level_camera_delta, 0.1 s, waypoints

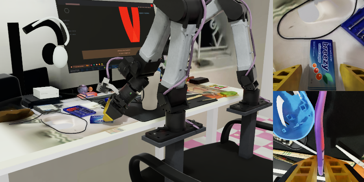R 196 311 1323, 1 100 -5, 59 3 81, 10. L -110 343 1018, -71 70 -7, -9 1 100, 62. Camera 366, 0 24 97, 100 0 0

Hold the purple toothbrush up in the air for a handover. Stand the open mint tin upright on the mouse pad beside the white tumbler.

R500500500501500501490 L494514500502502498497
